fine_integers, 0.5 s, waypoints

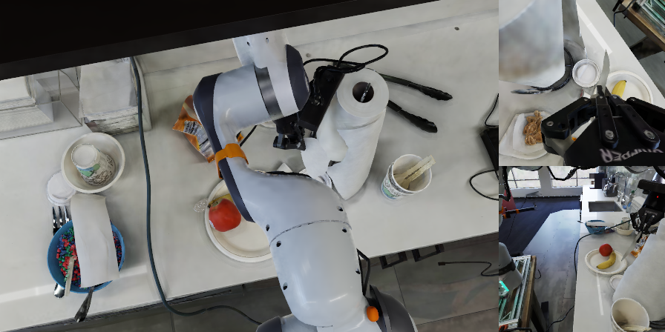R 585 -196 211, -39 -16 -90, -61 78 13, 4. Camera 308 51 1199, 27 -12 -95, -43 -90 0
58486,-19624,21131,9219,-25393,227,361

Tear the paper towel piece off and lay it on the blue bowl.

58674,-19717,21267,9173,-25395,266,40
